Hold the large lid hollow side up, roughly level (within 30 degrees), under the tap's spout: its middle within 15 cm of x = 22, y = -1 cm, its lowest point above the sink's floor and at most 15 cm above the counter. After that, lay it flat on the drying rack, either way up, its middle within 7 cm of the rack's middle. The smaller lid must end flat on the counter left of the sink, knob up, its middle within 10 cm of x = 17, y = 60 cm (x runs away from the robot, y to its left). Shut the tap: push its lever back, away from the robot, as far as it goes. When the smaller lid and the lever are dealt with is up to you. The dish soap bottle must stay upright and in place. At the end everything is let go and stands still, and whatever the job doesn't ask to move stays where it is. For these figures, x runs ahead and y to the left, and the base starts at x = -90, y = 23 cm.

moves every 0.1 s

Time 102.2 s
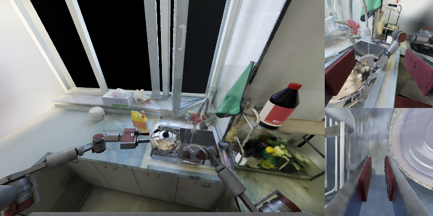C535 R537723370469586541591539487016e601658268 L476643363598517513516483403062e346623293 E500536

R505512501497500503500
R505512501498500503500
R505512501498500502500
R506512502499499500540
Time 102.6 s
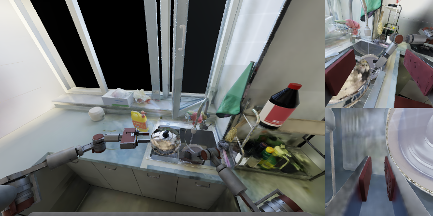C535 R539729371466586538590541486026e602657269 L476643363598517513516483403062e346623293 E500536

R506511503500499499540
R506511503500500499540
R504507502500500499528
R504507503501500498514
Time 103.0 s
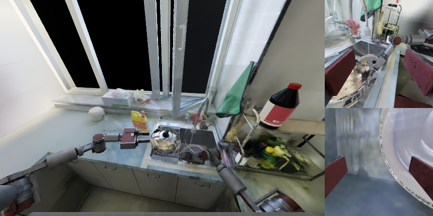C535 R541732372467587538590540486081e602657270 L476643363598517513516483403062e346623293 E500536

R506510504501500496500
R506512503501499496500
R502506502
R502506502500499498500
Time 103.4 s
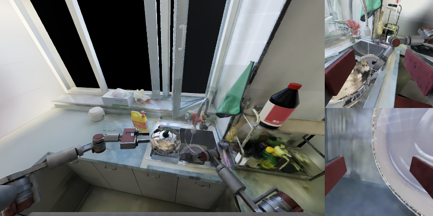C535 R544737373472588539592536487083e601656271 L476643363598517513516483403062e346623293 E500536

R504509503501499496500
R504508503501499496500
R503508503500499497500
R502507503500498496500
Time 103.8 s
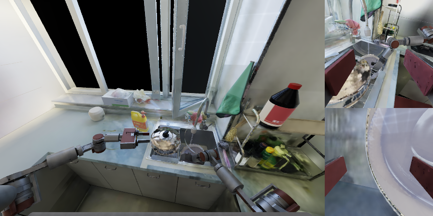C535 R546741375476589539594531488083e600656273 L476643363598517513516483403062e346623293 E500536

R502506502501497496500
R502506502501497497500
R502506502500498497500
R501504502500498497500
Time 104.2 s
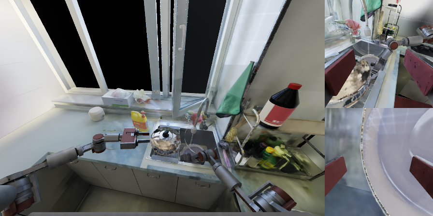C535 R547743375479590539596526492083e599655275 L476643363598517513516483403062e346623293 E500536

R501504501
R501503501500499498500
R501503501500498498500
R500503501500497498500
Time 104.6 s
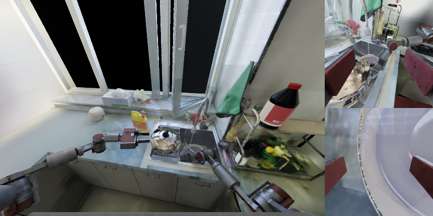C535 R547745376481590538597523495083e598654276 L476643363598517513516483403062e346623293 E500536

R500503500500497498500
R500503501500497498500
R501503501
R500502500500498498500
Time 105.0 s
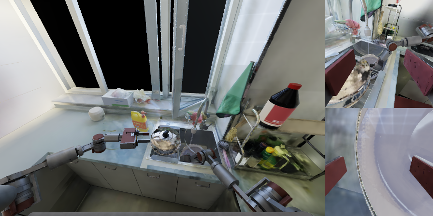C535 R547746376482591537598521498083e597654277 L476643363598517513516483403062e346623293 E500536

R501502500
R500501501500498499500
R500502500500498498500
R500502500
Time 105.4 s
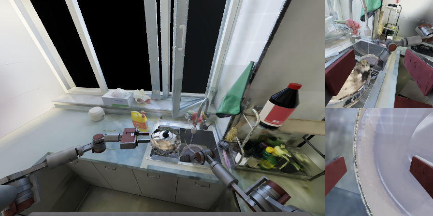C535 R547747376483591537598518501083e597653279 L476643363598517513516483403062e346623293 E500536

R500502500500498499500
hold
R500501500499498499500
R500502500499498498500
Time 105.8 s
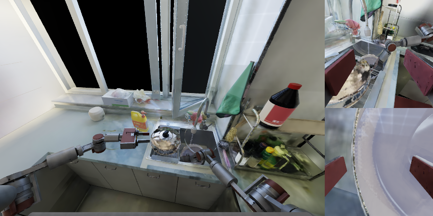C535 R548748376483592536599516503083e596653279 L476643363598517513516483403062e346623293 E500536

R500502501500498498500
R500502500500497498500
hold
hold
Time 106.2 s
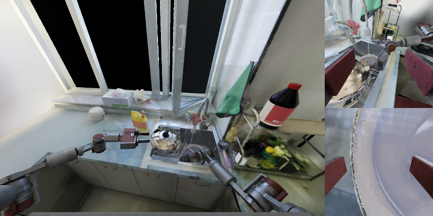C535 R548749376484592535599514506083e595652281 L476643363598517513516483403062e346623293 E500536

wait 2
R498501500500497498500
R497503501500493497500
R496504501499492497500
R496505501499493496500
